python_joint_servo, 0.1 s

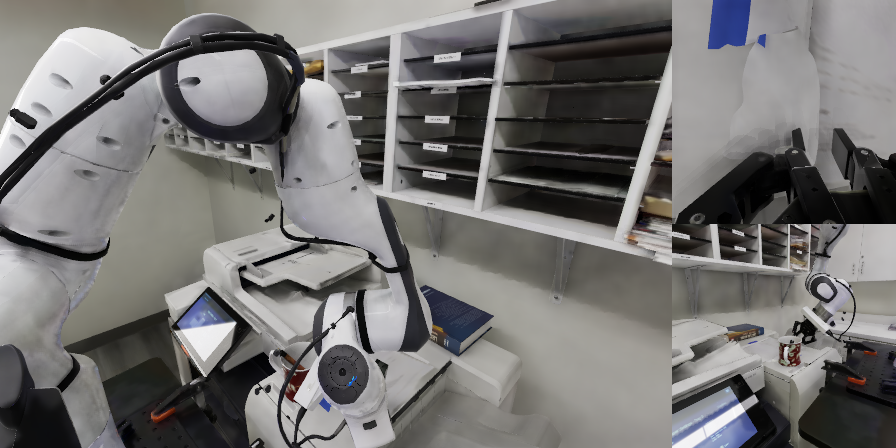R joints -33 32 7 -135 117 151 -60, 463 -158 24, 57 25 -78, 80 4 60, 28. Camera 10 -467 616, 70 63 -33, 67 -74 -1
arm.servo_j([-0.578, 0.566, 0.115, -2.353, 2.034, 2.630, -1.054])
arm.gripper.move(0.028)

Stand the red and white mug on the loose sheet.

arm.servo_j([-0.600, 0.528, 0.096, -2.395, 1.988, 2.613, -1.042])
